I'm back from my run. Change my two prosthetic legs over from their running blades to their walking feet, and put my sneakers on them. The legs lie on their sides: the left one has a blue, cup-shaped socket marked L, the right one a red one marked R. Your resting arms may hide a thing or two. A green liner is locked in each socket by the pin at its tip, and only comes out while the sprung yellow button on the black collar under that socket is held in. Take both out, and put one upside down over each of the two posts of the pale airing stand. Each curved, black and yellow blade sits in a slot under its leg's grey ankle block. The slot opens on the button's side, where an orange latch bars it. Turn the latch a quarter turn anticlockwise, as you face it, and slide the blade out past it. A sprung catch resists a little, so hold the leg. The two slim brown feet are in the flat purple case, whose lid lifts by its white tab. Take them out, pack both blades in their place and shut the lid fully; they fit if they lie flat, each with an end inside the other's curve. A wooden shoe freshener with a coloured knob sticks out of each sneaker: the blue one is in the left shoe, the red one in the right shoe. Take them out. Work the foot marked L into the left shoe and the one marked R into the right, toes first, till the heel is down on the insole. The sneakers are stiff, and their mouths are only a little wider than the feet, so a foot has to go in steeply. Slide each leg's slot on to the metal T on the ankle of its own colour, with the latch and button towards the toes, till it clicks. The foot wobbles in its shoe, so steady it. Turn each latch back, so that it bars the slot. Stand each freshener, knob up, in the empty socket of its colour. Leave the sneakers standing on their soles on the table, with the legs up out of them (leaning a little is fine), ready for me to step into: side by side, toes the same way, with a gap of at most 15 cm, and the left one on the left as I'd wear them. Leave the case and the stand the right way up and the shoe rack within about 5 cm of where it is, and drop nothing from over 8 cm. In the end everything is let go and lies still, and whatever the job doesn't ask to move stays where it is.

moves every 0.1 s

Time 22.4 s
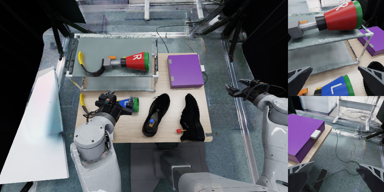C571 R624672324477558578595496530079e613635199 L476642298523559578596499472079e482627174

R497501503502497497460 L509507489501505500471
R495502505504494493461 L517514479501509499471
R494504506505492492476 L519519472500510499484
R496503504503494495494 L512513480500507500500
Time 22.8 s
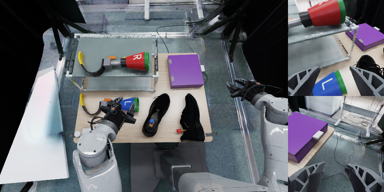C571 R622673326475555580592487537041e615634199 L482646291532557576592500460050e484623167

R497504503503495494500 L513514480499507499500
R495502506505493492500 L517516477500509499500
R493504506505493492500 L519520472500510499500
R496503504503495495500 L514514480500507499500
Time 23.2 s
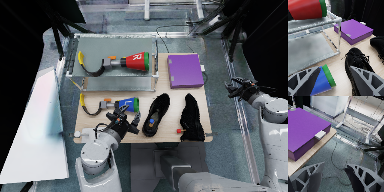C571 R620674328474553581586475544040e617634200 L488652282542555572586501449050e485618160

R496503504503495495500 L514514480499507499500
R496503506505493493500 L519516476500510499500
R493504506505492492500 L521520472500511498500
R496503504503495494500 L514514480499507498500
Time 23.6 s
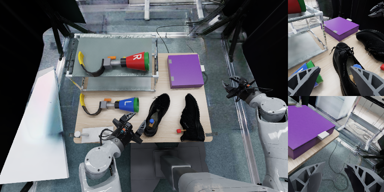C571 R617675330471550582579465550040e619633201 L495657274552554566578500438050e486614155

R496502505503495494500 L514514480499507499500
R495502506505493493500 L519515476501510499500
R494503507505492492500 L521519472500511499500
R497503504503495494500 L514514481500507499500
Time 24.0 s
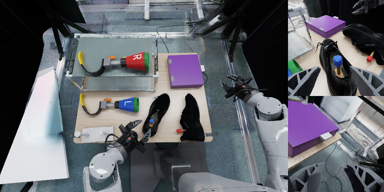C571 R615676332468548582570454554040e622633203 L502663265561553560570501428050e486611152

R494503506505493493500 L506507491
R491504509507490489500 L501502497
R490506510508488487500
R490504511508488487500
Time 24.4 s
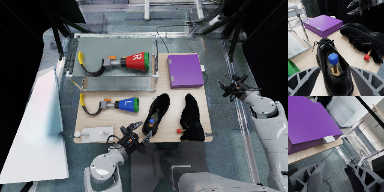C571 R612677336464545582553438558040e625632206 L503664264562552559569501427050e486610152

R491506510508488487500
R490504511508488488500
R491506510508488487500
R491504511508488487500
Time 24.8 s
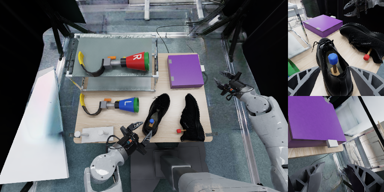C571 R608679340458542580529423556040e628631212 L503664263562552559569500427050e486610152

R490505510508488488500
R490504511508488487500
R491505511508488487500
R490503512509487488500
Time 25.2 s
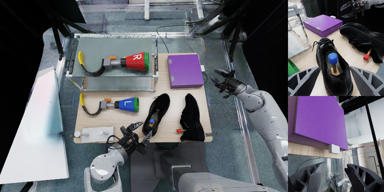C571 R603681344451541577504413549040e630629219 L503664263562552559569500427050e486610152

R492505510507489488500
R494504509506491490500
R494502507505492492500
R497501504502496496500
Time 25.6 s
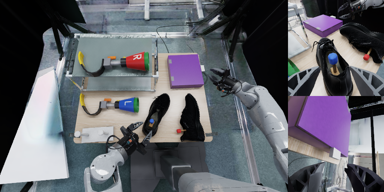C571 R600682347447542574487410541040e631627225 L503664263562552559569500427050e486610152

R498501503502497497500
R497502503503496496500
R497502504503495495500
R497501504503495495500
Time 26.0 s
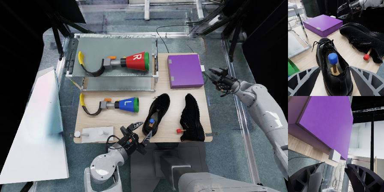C571 R599683348445542573479409537040e631626227 L503664263562552559569500427050e486610152

R498501504503496495500
R498501503502497496500
R499501502
hold
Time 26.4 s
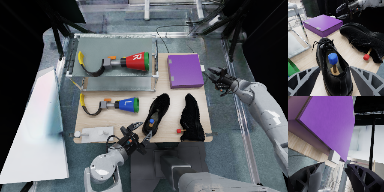C571 R598683349445542572474409534040e631625230 L503664263562552559569500427050e486610152

hold
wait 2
R493506509 L508507511498500500500
R486512518 L516514522
R487507515 L514508518
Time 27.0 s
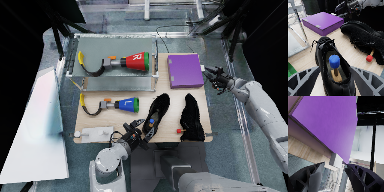C571 R595686353445543571474410534040e628624235 L506667268562554557569499427050e485614155

R490505514 L513507513
R490508516 L514512515
R491505511500501500480 L511507511500500499460
R497500504500501500480 L505501504500500499460
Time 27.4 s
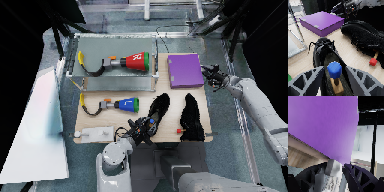C571 R592689358445543572474410534027e623623241 L510670272562554557569498427029e485617159

R500500500500501500489 L501499501500500500464
L501499501500500500478
L501499501500500500478
L501499501500500500478
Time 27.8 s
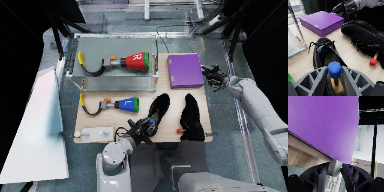C571 R592689358445543572474410534024e624623240 L510670272562554557569498428022e485617159

R497485500503496495506
R495470500505492489500
R495476500504493492500
R493476499504493492500
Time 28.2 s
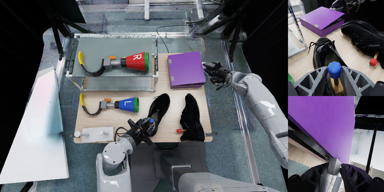C571 R591680358445546570461412527021e628623238 L510670272562554557569498428022e485617159

R491472498504491488500
R492476499504493491500
R500500500500500500500 L500500500
R500500500500500500500
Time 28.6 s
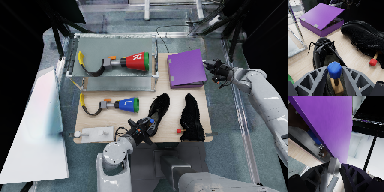C571 R590674358445549568452415523020e631622237 L510670272562554557569498427022e485617159

R499497500
R498494501501499499514
hold
R499499500500500500493
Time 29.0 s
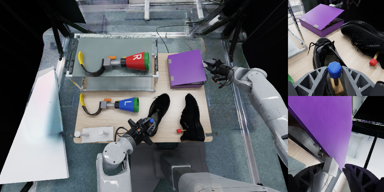C571 R590673358445549568451415522030e631622237 L510670272562554557569498427022e485617159

R500500500500500500487
R499499500501500500492
hold
hold
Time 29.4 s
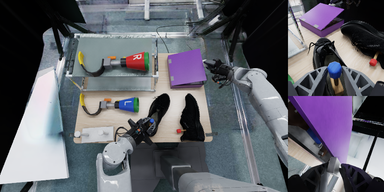C571 R590673358446549568451415522020e631622237 L510670272562554557569498427022e485617159

hold
hold
R492485499501495494500 L500478500
R485470497503490488500 L500457500
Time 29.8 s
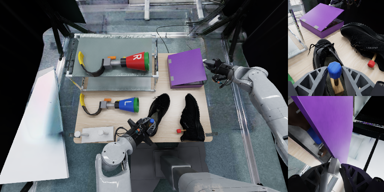C571 R588670357446552566445419519020e632621237 L510665272562554557569497428022e485617158

R478459499505488486500 L500446503
R475460499505489485500 L499447504
R474464499505491486500 L494466517503500500490
R474468500504493487500 L490486530505499499490
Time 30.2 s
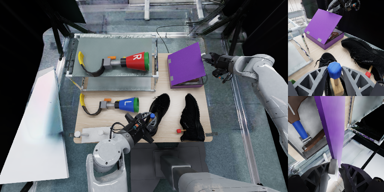C571 R579656357449560562427432506020e634618240 L509649276562552558569498428022e482617160

R478475500503495489500 L490496531504498498490
R475476500504495490500 L492502531503499498490
R474478500504495489500 L493508533503500499490
R472478500504495489500 L493509533
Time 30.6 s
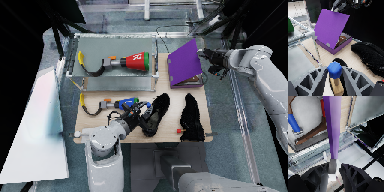C571 R570648356456565562417445499020e631617244 L506650289562548561570500429022e478624171

R470480499505496489500e492492516 L496512533501502501490
R469482499505496489500e491492516 L498514533499504502490
R470484499505496489500 L499514532499505502490
R470486500506496490500 L499517530499504502490
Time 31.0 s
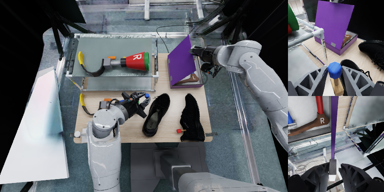C571 R558642356464568564409460491020e626615250 L504656302564551558567501425022e473629185

R469489499507496490500 L499521529498503502490
R470491499506496490500 L500521527498502501490
R468492499507495489500 L500526520
R466494499508495488500 L500533513499501500490
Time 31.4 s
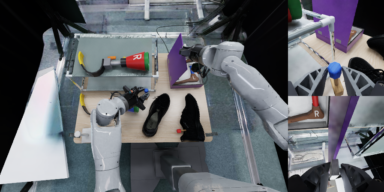C571 R546639356471566569405476482020e619614255 L504667311565552555565501424022e471631196

R473497499506496491500 L500527507
R475499499505496492500e488492511 L501519503
R479500501506496491500e488491511 L501515501
R479500500505496491500 L502514500
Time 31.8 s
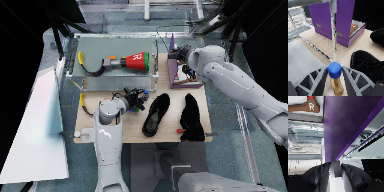C571 R536638355474564572404490475020e614611259 L504675312565553555564500424022e472631198

R488500500503498495500 L501508501
R490500500503498496500 L501502501500500500520
R491501501503498496500 L501500501500500500520
R489501500502498496500 L501500501500500500516
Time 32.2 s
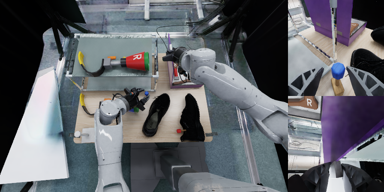C571 R531639355476563574404497471020e610611260 L504676312565553555565500424040e473631199

R493501501502499496500
R494500501502499497500
R495500501502499498500
R496500502502499498500
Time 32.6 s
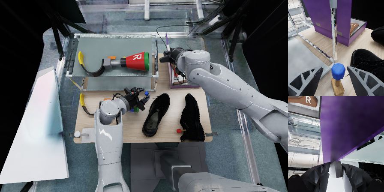C571 R528639355477562575405501469021e608610261 L504676312565553555564500424041e473632199

R496500502501499498500
R496500501501500497500
R497500501
hold
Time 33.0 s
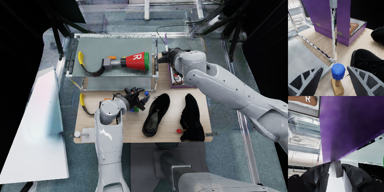C571 R527639355478562576405504469021e607610262 L504676312565553555564500424041e473632199

Re502496503
R501499502e503496503
R502499502
R502499502
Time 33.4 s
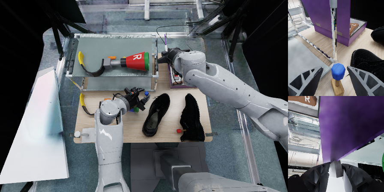C571 R526639355478562576405504469021e607609262 L504676312565553555564500424041e473631199

R502499502
R502499502
R502499502
R502499502
R502499502
R502499501
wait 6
R507493489499499501500 L496494496
R514485478498499501500 L491488491
R516484473497499501500 L486484489
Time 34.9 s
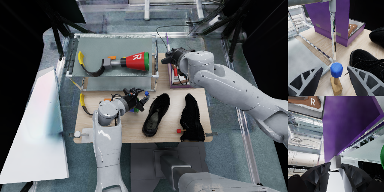C571 R531635350478563575405503469020e612610261 L502673310565553554565499424041e472631197

R508492483 L490490494
R516502492495499501500 L491491494
R528510494490499501500e527491499 L490488491
R536510496489499501500e533486500 L487485490
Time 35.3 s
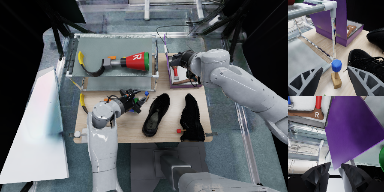C571 R539636345475570567405497468020e620609259 L498669307565553554565499424041e470630194

R525504499494499500500 L491489494
R524500494494500497540 L495495498
R527499486491500494540 L498498499
R533495487491501492540e521477506 L499499499
